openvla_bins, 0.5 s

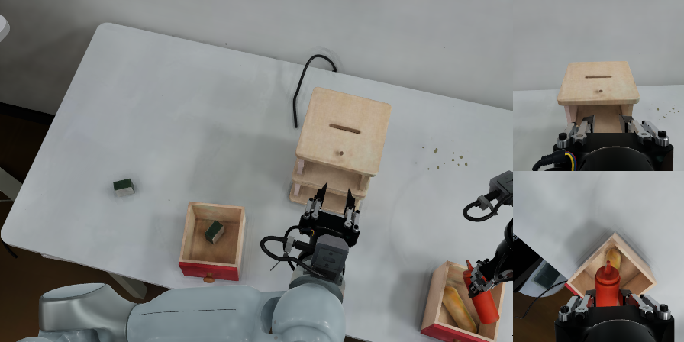R 388 208 951, -7 60 80, 88 -33 33, 33. L 137 33 927, 24 -56 79, 96 25 -11, 39. Camera 1094, 0 -41 -91

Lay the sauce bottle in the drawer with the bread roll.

128 137 146 128 128 128 0 88 125 143 121 126 141 111
